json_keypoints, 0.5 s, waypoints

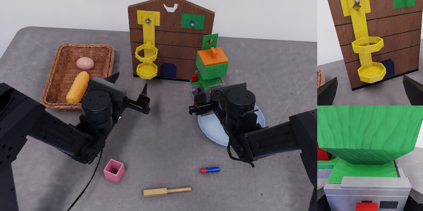R 467 -109 118, 91 35 -22, 35 -94 0, 60. L 445 107 146, 96 -29 -6, -29 -95 -12, 82. Camera -131 -16 743, 64 5 -77, 9 -100 0
{"right": {"points": [357.1, -150.2, 143.8, 452.5, -71.3, 117.7, 480.8, -146.1, 117.7]}, "left": {"points": [330.7, 141.3, 152.7, 430.4, 58.5, 139.8, 460.3, 154.9, 151.6]}}

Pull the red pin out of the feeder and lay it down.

{"right": {"points": [311.5, -52.3, 139.2, 400.9, 25.7, 112.9, 421.1, -6.8, 113.0]}, "left": {"points": [265.6, 235.5, 158.1, 302.5, 115.9, 122.0, 380.0, 181.5, 126.7]}}
